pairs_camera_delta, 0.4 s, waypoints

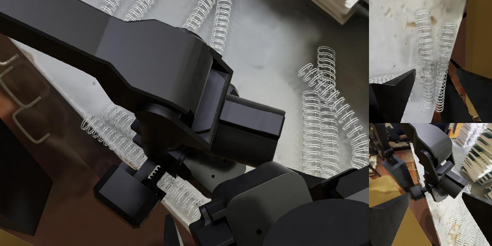R 34 60 443, -31 -43 85, 91 -40 13, 86. L -21 46 701, -3 34 94, -60 75 -29, 69. Camera 714, 0 -34 -94

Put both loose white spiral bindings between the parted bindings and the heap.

L: position x=-1 y=+8 z=+24 rotation rx=-0.1 ry=+0.1 rz=+0.0 grip=+3
